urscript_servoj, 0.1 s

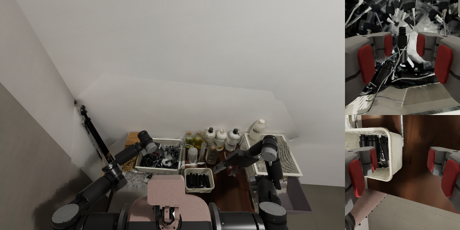R joints -45 68 -103 118 74 -130 -121, 355 -334 154, 4 37 -93, 0 -93 -37, 95. L joints -149 -113 146 -50 -31 85 -40, 535 90 61, 23 -16 -96, -35 -94 7, 48. Camera -126 -27 1223, 69 2 -73, 0 -100 -2
servoj([-0.7872, 1.1790, -1.8053, 2.0607, 1.2876, -2.2730, -2.1174]) # right
rq_move(27) # right
servoj([-2.5934, -1.9664, 2.5496, -0.8693, -0.5445, 1.4903, -0.6962]) # left
rq_move(139) # left

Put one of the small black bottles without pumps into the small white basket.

servoj([-0.7877, 1.1785, -1.8083, 2.0553, 1.2886, -2.2755, -2.1233]) # right
servoj([-2.6413, -1.9743, 2.4836, -0.7193, -0.6134, 1.4249, -0.5792]) # left
rq_move(147) # left
